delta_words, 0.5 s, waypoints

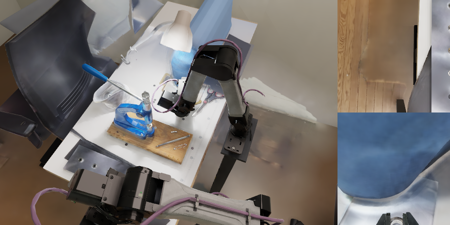R 71 963 754, 12 47 87, 99 -6 -11, 8. L -163 654 169, -45 87 18, 37 0 93, 90. Camera 977, 0 83 55, 100 0 0

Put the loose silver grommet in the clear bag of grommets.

R left 86 up 82 near 68 tipnear 19 ccw 32 tipleft 6 close 6 L right 0
